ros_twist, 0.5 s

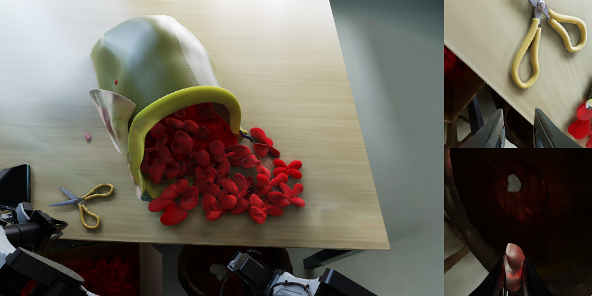R 127 -42 -65, 15 20 -97, 81 -59 1, 16. L 228 515 101, 35 -25 -90, 75 -51 43, 27. Camera 61 53 916, 48 1 -88, 3 -100 1

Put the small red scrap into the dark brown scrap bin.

right_twist: {linear: {x: 0.002, y: 0.004, z: -0.105}, angular: {x: 0.02, y: -0.02, z: -0.01}}
right_gripper: {position: 0.010}
left_twist: {linear: {x: 0.000, y: 0.000, z: 0.000}, angular: {x: 0.00, y: 0.00, z: 0.00}}
left_gripper: {position: 0.027}
